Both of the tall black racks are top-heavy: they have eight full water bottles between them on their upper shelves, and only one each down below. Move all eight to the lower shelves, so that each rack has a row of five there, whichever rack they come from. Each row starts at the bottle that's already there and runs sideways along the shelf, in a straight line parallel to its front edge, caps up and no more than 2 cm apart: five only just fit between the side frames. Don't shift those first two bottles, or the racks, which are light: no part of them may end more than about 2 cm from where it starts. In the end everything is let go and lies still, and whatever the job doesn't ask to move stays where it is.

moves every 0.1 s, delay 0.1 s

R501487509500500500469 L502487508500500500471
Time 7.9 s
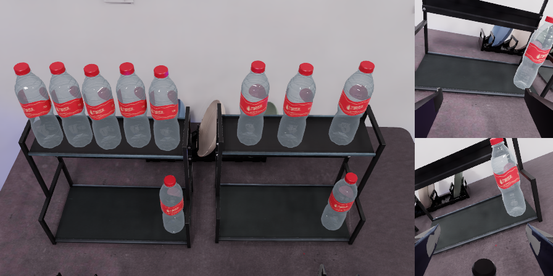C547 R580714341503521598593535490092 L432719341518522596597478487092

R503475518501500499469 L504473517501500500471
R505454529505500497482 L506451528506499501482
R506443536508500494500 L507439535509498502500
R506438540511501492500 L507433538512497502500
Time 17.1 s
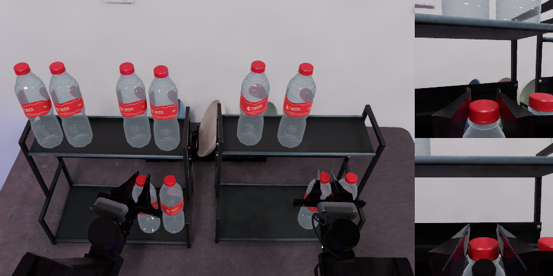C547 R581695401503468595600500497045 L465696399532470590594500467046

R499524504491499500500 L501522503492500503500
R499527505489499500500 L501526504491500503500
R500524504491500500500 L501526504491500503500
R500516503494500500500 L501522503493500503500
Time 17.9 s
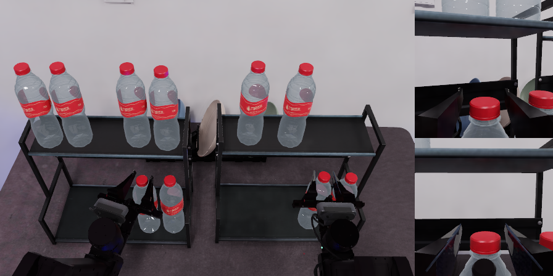C547 R581701402503475597600500497047 L465702400532477592594499467048

hold
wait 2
R500496487 L497497488
R499492475 L493493477
R497474470501499500515 L493475471501499500515
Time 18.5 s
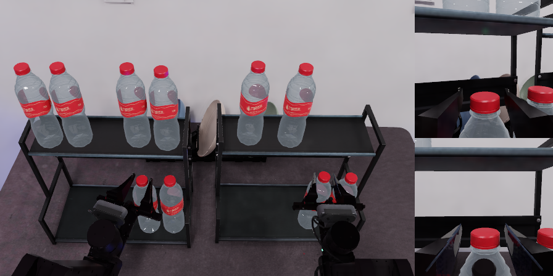C547 R581700397503476597600500497047 L464702396533478592594499467048

R495460471500498500515 L495461471501498500515
R489447482500498500508 L498447481500497500508
R483445493498497500500 L499443491499496500500
R479444504497497500500 L500441503498495501500
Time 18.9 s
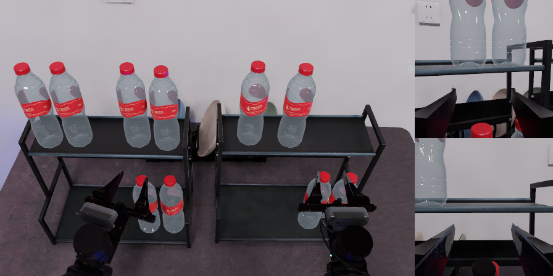C547 R577680390499474596600500501061 L462681388530475592595499469062

R479443508498497500500 L500442509498495501500
R479444512498498500500 L500442513498495501500
R479443512498498499500 L500442514498495501500
R480442512498498499500 L499441514498495501500
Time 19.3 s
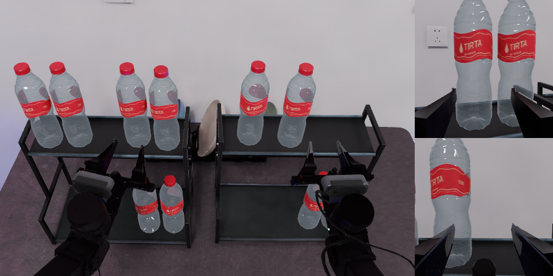C547 R568656394495474596600501506061 L462657393524475594597499475062

R480442512498498499500 L499443515498496501500
R481444512 L499445515498497501500
R482445511498499499500 L498447514498498501500
R487457508 L497459511497498501500
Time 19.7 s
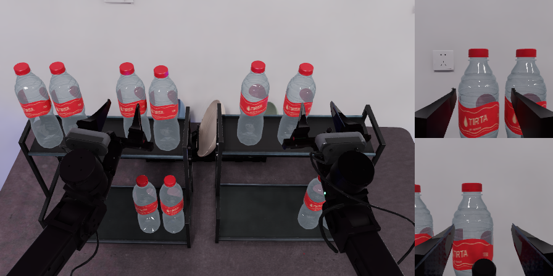C547 R560632398492474596600501509061 L462633399520474595598499479062

R490469506 L498470509497499501500
R495486504 L500488506
R499496502 L500498503
hold
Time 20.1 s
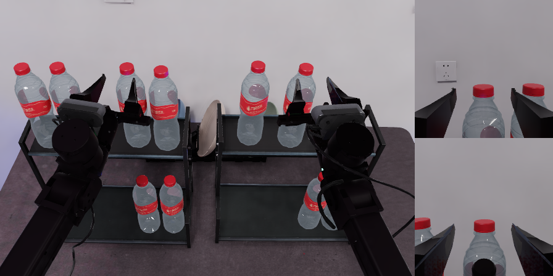C547 R558625400491476597600500509061 L461626401519477595598499480062

R501498499
R501497498 L500498499
R501497498 L500498499
R501497498 L500498499
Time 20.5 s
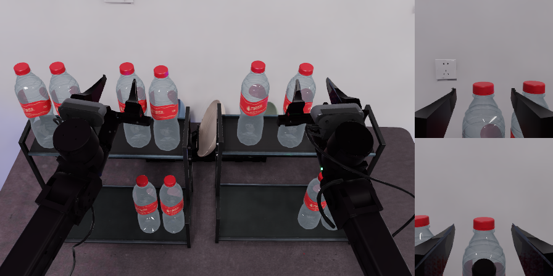C547 R558625400492476597600500509061 L461626401519477596598499480062

R500497499
R500498499
hold
hold
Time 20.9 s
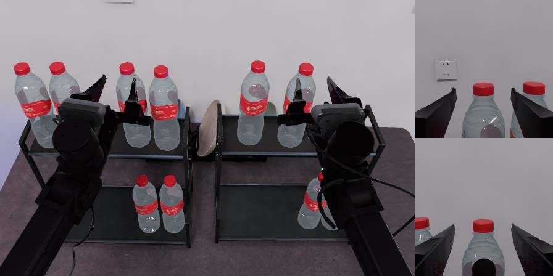C547 R558624400492475597600500509061 L461625401519477595598499480062

hold
R499501512 L502500511
R498501523 L504499522
R498502532 L506502531
R498502535 L507504534
R498501527499500500487 L505503526500501501486
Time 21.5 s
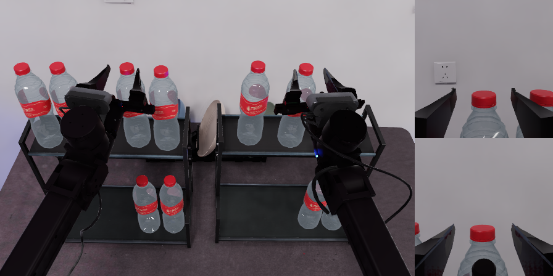C547 R557624411493475597600500507061 L463624411518476595598499481062

R498502519499499501486 L503503519500500500486
R499501509499499501460 L502501509500500500460
R500501504500499500461 L501501504499500500461
R499502502499499500475 L500502502499500500474
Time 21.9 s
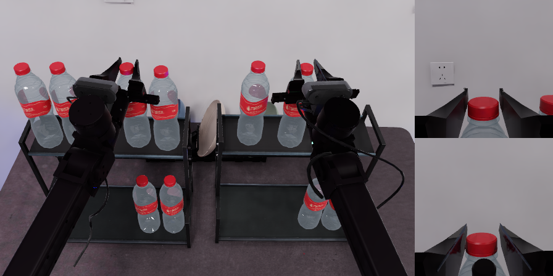C547 R557624415493475597600500507026 L464625416519476595598500481025

R500502502500499500485 L500502501500500500486
R500502502500500501487 L500501501500500500488
R500501501500500501487 L500501501500500500488
R500501501500500500488 L500502501499500500489
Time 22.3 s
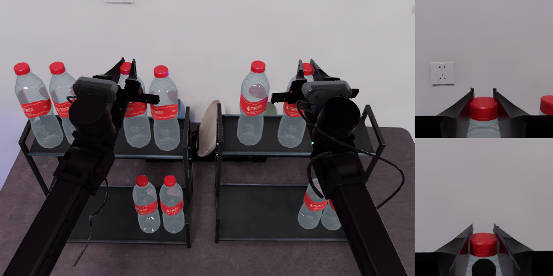C547 R557624415492475597600500508023 L464625416518476595598500481023

R500496500 L500496499
R501490499 L499490498
R501485497 L499485497
R501480495 L498480495
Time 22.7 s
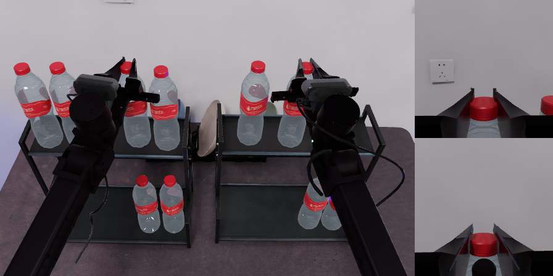C547 R557624416492478597600500508023 L464625417519481596598500481022

R501481493 L498480493503500499490
R501482492504500501490 L498481492505500498490
R501482492505500501490 L498481492506500498490
R501482492505500501490 L498481492506500498490
